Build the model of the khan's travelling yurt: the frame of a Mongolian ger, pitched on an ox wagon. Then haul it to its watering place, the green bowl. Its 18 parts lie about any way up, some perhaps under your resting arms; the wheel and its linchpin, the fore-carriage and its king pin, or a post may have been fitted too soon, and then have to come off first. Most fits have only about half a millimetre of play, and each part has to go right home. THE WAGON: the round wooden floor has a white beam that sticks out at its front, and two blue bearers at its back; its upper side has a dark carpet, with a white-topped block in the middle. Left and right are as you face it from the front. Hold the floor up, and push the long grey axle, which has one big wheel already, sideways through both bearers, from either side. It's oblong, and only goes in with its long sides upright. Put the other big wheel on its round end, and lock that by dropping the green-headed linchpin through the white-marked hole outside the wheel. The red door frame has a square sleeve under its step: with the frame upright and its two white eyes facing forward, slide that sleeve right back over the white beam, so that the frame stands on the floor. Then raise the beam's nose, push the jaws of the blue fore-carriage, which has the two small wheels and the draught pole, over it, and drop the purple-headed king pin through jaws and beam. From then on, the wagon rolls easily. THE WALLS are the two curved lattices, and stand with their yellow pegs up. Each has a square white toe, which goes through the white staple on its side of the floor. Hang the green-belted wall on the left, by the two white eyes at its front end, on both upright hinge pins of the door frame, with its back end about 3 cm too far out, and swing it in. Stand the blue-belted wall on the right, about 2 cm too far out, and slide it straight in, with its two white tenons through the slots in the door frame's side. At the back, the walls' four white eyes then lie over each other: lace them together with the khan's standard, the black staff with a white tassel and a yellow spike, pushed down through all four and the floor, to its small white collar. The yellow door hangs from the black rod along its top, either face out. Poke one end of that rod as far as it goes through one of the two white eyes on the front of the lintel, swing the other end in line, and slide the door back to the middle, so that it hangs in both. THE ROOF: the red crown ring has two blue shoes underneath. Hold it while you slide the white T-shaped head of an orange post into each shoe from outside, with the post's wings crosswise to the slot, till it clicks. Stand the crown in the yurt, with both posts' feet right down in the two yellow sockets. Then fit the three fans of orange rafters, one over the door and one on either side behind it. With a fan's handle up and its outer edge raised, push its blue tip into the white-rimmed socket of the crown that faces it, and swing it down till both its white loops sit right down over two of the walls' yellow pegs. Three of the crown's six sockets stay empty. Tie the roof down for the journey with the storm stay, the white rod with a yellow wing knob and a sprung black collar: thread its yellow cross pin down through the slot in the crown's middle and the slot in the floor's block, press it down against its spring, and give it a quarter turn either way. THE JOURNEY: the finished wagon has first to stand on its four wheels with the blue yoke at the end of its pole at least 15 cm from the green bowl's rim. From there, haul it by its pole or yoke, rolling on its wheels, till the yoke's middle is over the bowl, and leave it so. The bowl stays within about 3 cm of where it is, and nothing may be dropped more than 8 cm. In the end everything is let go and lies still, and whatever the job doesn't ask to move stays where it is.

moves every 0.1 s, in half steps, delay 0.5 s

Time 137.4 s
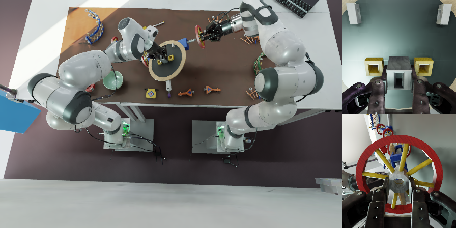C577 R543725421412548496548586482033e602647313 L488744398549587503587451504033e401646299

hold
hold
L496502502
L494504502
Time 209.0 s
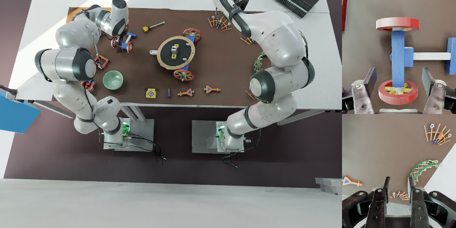C577 R588699429526596497591476534030e597648315 L414765445478597509538500593070e398651334

R510496510504524516500 L496498498
R506496510502520514500 L496498498
R502496508502518514500 L496498498
R500496508502518514500 L496498498
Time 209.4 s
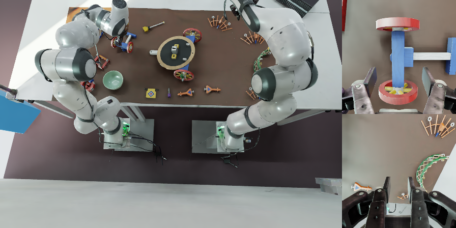C577 R594697430519598497596482520030e599648316 L414765445478597509538500593070e398651334

R502496508502518512500 L496498498
R504496508502518512500 L498498496
R502496508504516512500 L498500496
R500498508502514512500 L498500496
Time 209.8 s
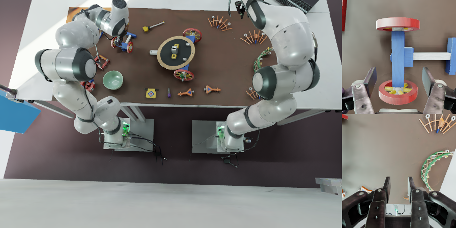C577 R598697431513599497599487510030e600648316 L414765445478597509538500593070e398651334

R494498506502510510500 L498502496
R490500502500508508500 L498504496
R486500502500506508500 L500504496
R484500502500504508500 L500502498
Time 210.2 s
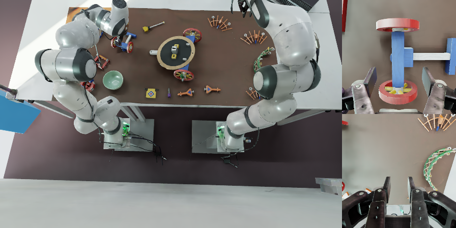C577 R601696431509600498600491502030e601648316 L414764445478597509538500593070e398651334

R484500502500504506500
R486500502500504506500
R488500502
R492500502
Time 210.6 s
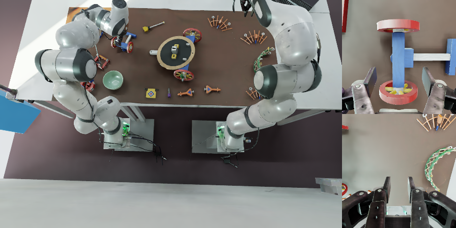C577 R602696432508600498600492499030e601648316 L414764445477597509538500593070e398651334

R494500502
R496500502
hold
hold
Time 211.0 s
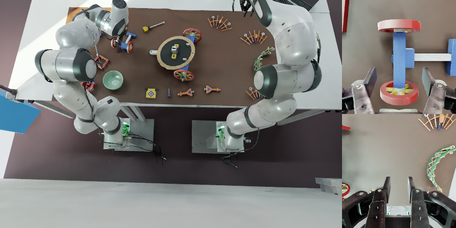C577 R601696432505600498600495498030e602648316 L414764445477597509538500593070e398651334

hold
hold
hold
hold
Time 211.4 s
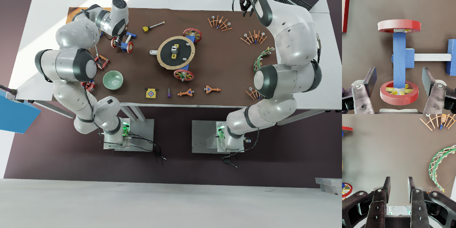C577 R600696432505600498600495497030e602648316 L414764445477597509538500593070e398651334

hold
hold
L498520502
L496534502
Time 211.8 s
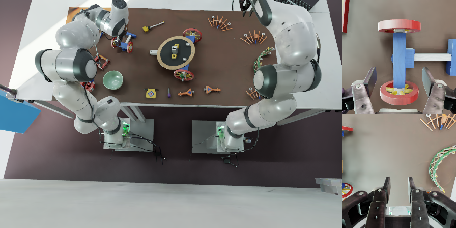C577 R600696432505600498600495497030e601648316 L414764445477597509538500593070e398651334

L494544502
L494546506
L498536510
L500534512
L502532514
L502532514
L502534514
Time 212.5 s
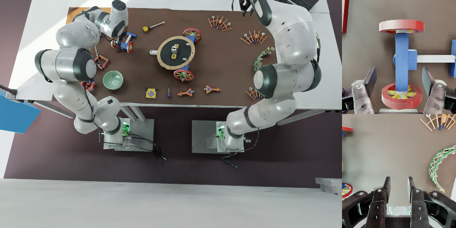C577 R600696432505600498600495497030e601648316 L412768444477597509538500593070e398651334

L502534514
L502534514
L502528514
L504524512
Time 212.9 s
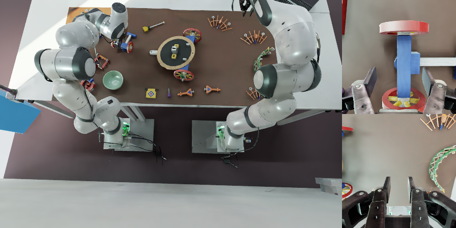C577 R600696432505600498600495497030e601648316 L411770444477597509538500593070e397652336

L506518512
L506516512
L506514512
L504514512
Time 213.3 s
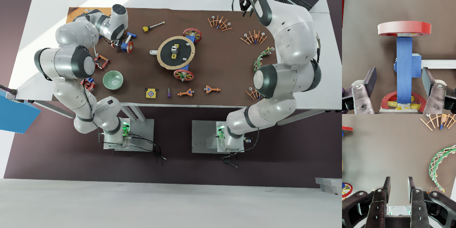C577 R600696432505600498600495497030e601648316 L411773444477597509538500593070e396653337

L504512510
L504510510
L504504510
L502498510
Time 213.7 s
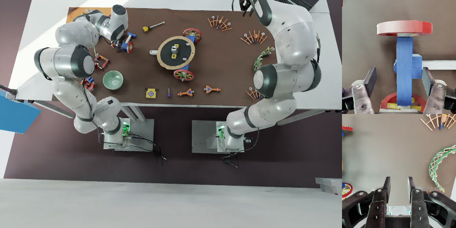C577 R600696432505600498600495497030e601648316 L411774444477597509538500593070e395653338

L500494508
L500494504
L498494500
L498496496
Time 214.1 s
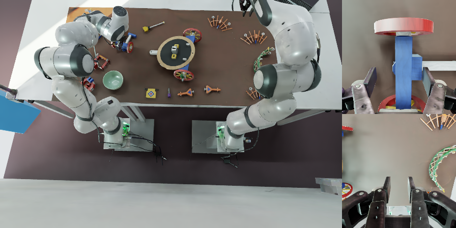C577 R600696432505600498600495497030e601648316 L411776445478597509538500593070e394654340

L498498496
L498498496
L498498496
L498498496
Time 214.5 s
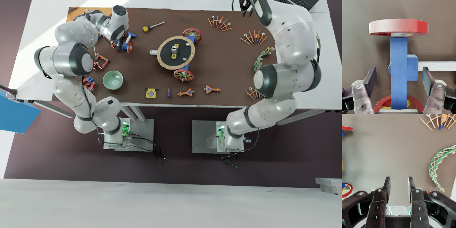C577 R600696432505600498600495497030e601648316 L412776446478597510538499593070e393654340

L498498496
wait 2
L498498498498500502460
L498498498500500500460
L500498500500500500460
L500500500500500500460
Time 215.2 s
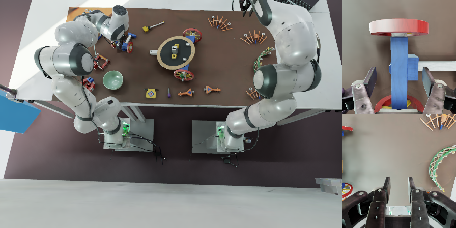C577 R600696432505600498600495497030e601648316 L411776446478597509538500593070e393654340

L500500500500500500464
L500500500500500500473
L500500500500500500477
L500500500500500500477
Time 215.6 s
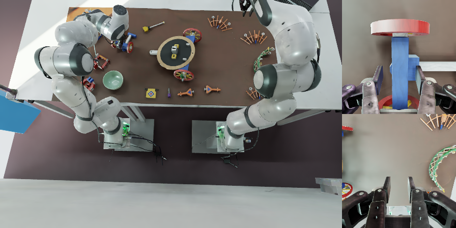C577 R600696432505600498600495497030e601648316 L411775446477597509538500593036e394654340

L504468496498502496477
L508436490496504490490
L516422480494510480490
L517418470492514476490
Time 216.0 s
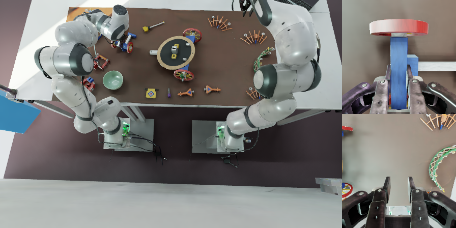C577 R600696432505600498600495497030e601648316 L411775446477597509537500593023e394654339

L519434458491518470490
L523454448489520464490
L531472441489522460490
L533482439487522460490
L537482437487522460490
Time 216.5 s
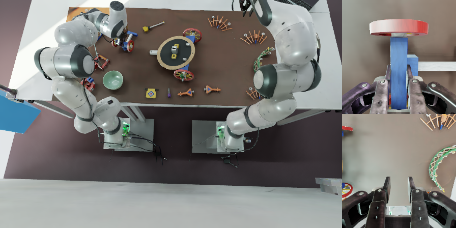C577 R600696432505600498600495497030e601648316 L415768445487599506540499592023e396652336

L541480439487522460490
L545476443489520458490
L545474445489520458490
L549470447489520456490
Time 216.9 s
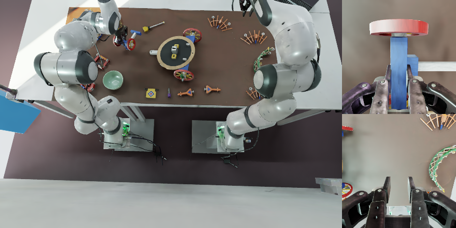C577 R600696432505600498600495497030e601648316 L422761438511599498550496586023e400650329

L551468447489520456490
L555462453489518454490
L559456457489518454490
L561450463489518452490
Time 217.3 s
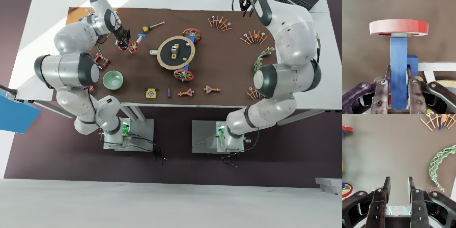C577 R600696432505600498600495497030e601648316 L431758429532594488558491581023e402649327

L563448467489520450490
L565448471489520448490
L564448477487518448490
L564446483485518446490
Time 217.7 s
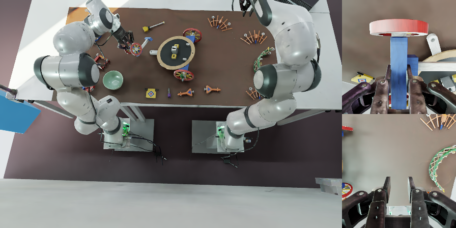C577 R600696432505600498600495497030e601648316 L439755422547585478563485576023e401649326

L564444487485518444490
L562440491485518444490
L562438495485518444490
L560436497485518444490
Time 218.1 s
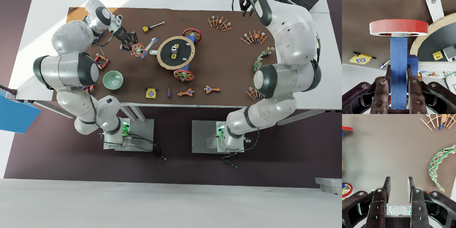C577 R600696432505600498600495497030e601648316 L449747414562570465567475570023e399650329

L558434501485518444490
L552432505485518442490
L548430509483518442490
L540428515483518442490
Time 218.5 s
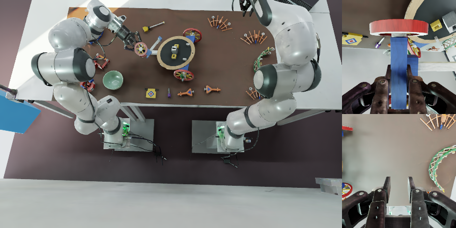C577 R600696432505600498600495497030e601648316 L456740410571554455567466566023e395651334

L536428519483518442490
L528428523483518442490
L521428526483518442490
L513430530483518442490
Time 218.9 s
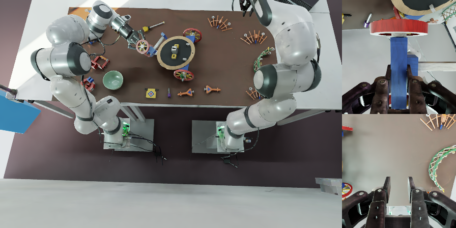C577 R600696432505600498600495497030e601648316 L464732407576533443565456562023e389656342

L507432534481516440490
L501434538481516440490
L495436542481516440490
L495450538487510454490
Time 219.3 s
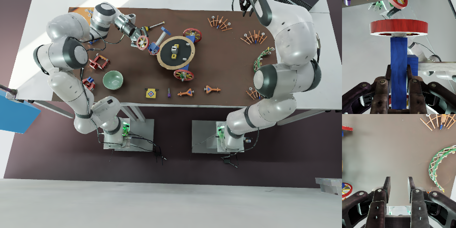C577 R600696432505600498600495497030e601648316 L468723407574511433561447559023e384663352

L495464534491504468490
L497474528494498478490
L498474520498496486490
L498474516498496488490
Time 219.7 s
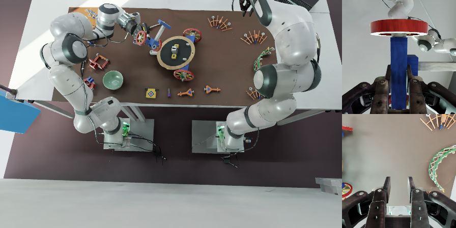C577 R600696432505600498600495497030e601648316 L469716408566488426554439558023e380673362

L498474516498496490490
L498480512498496490490
L496490510498498494490
L496496506
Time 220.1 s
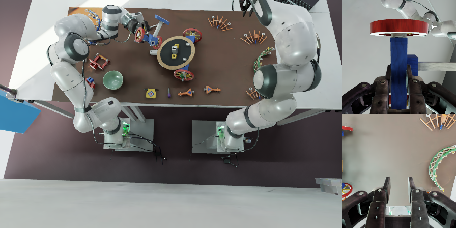C577 R600696432505600498600495497030e601648316 L468715410562479424550436558023e378680368

L496500504
hold
hold
hold
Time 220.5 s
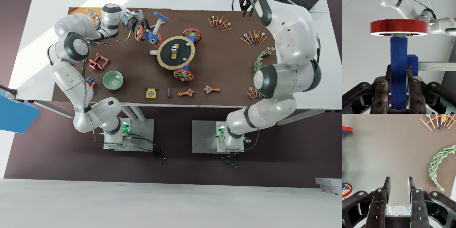C577 R600696432505600498600495497030e601648316 L469711412562477425547434559023e378681368

R486492508504484494500
R472482517510470490500
R455474527514458486506
R445470533518454484506
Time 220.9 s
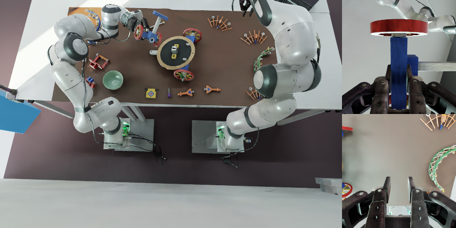C577 R600696432505600498600495497030e601648316 L468711413562475425546434559023e377681369

R441470535520452484509
R441472535520452484500
R443476533520452484506
R443480529518452484500
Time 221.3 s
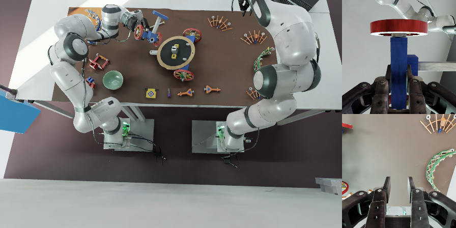C577 R597694434510599502599490512033e600648316 L468711413562475425546434559023e377682369

R439482525518452484506
R438484521518452484500
R436484519520452484506
R436486517520450482500
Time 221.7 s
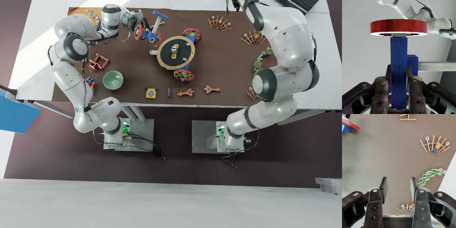C577 R588689439516598514592480534041e599647314 L468711413562475425546434559023e377682369

R434488513520450482506
R432490509518452484500
R430490507518452484506
R428490505518452484500
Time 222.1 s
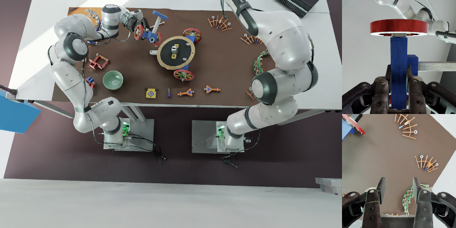C577 R579685442519594527578469554047e598647311 L468711413562475425546434559023e377682369

R428492503518452484506
R426494499518452484500
R424496494518452484507
R424496492520452484500
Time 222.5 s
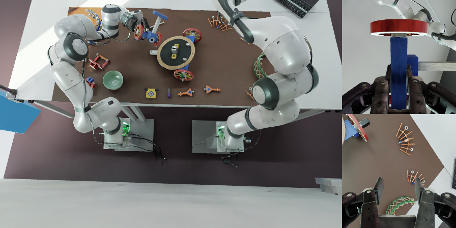C577 R568682444519590540559457568053e598646307 L468711412562475425546434559023e377682369

R422498488520452484506
R422500484520452484500
R420502480518452484500
R420502478518452484500
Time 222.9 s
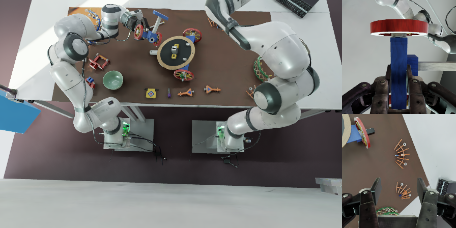C577 R558681445515585550539448576058e598646304 L468711412562476425546434559023e377681369

R418502474518452484500
R419504472518452484500
R419506466518452484500
R419508464518452484500
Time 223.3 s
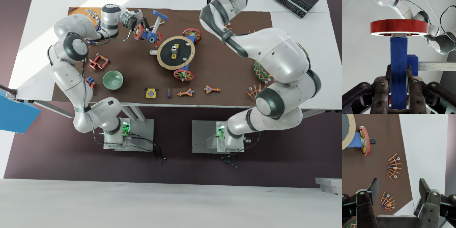C577 R544680443507578562511438578065e599645300 L468711413562476425546434559023e377681369

R419510460518452484500
R419510456518452484500
R419512452518452484500
R419514448518452486500
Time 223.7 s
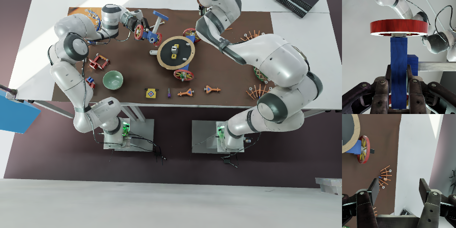C577 R531680440497573569486432572065e599645296 L468711412562476425546434559023e377681369

R421516444518452486500
R423518440518454486500
R449512457514468490500
R451512455514468492500
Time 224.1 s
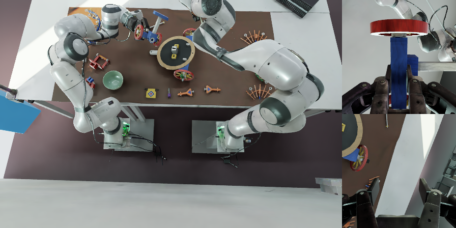C577 R519682435487568572465429561065e600645294 L468711412562476425546434559023e377681369

R449512451514466490500
R459510459512470492500
R455514451512468492500
R451516447512466492500
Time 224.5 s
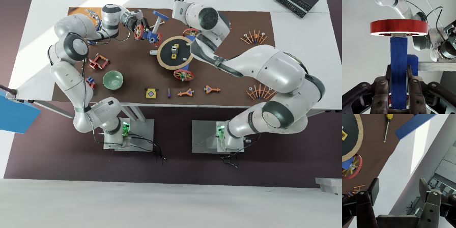C577 R507685427475564573447428545065e601645293 L468711412562476425546434559023e377681369

R461512455510472494500
R459516449510470492500
R455518445512466492500
R463514451512470494500
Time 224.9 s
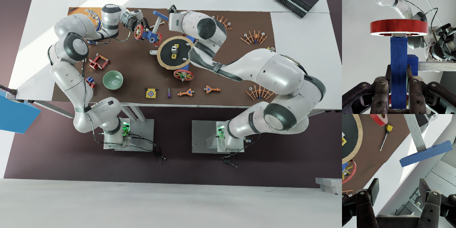C577 R499687420467562572436430531065e602645292 L468711412562476425546434559023e377681369

R461520453510472494500
R465520457510474494500
R465520461510476496500
R475514473506482498500
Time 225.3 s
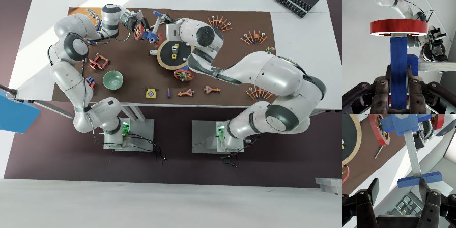C577 R491690413459560569428433515065e603645291 L468711412562476425546434559023e377681369

R478514490504488500500
R478514502504490500500
R476514508504492502500
R474518509502492502500
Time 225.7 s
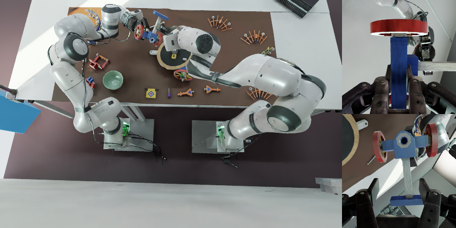C577 R485693405452559565423436501065e604645292 L468711412562476425546434559023e377681369

R472518511502494502500
R472518513502494502500
R470516513502494502500
R470514515500494504500
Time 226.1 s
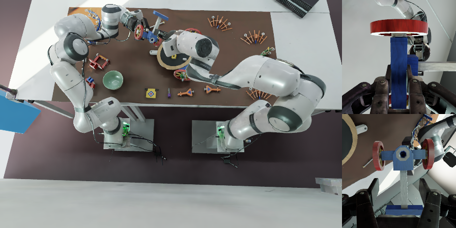C577 R482696402449558563422438494065e604645292 L468711412562476425546434559023e377681369

R474510515
R478504516
R480500516
R482496514
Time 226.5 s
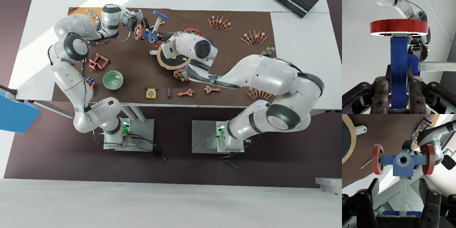C577 R480698402448558563421439492065e603645294 L468711412562476425546434559023e377681369

R482496514
R482496516
R484496516
R488498514
